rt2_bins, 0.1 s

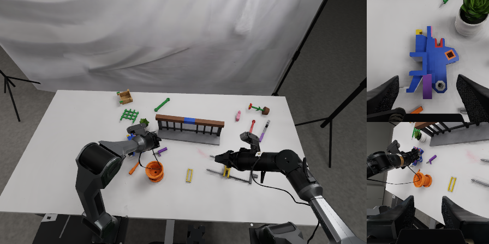R 210 -106 247, 29 72 -63, 16 -69 -71, 41. L 347 248 59, 33 42 -84, 53 -83 -20, 86. Camera -98 10 910, 57 4 -82, 6 -100 0

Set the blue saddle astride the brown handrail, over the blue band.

0 128 128 128 128 128 128 151 129 129 125 128 127 128 38
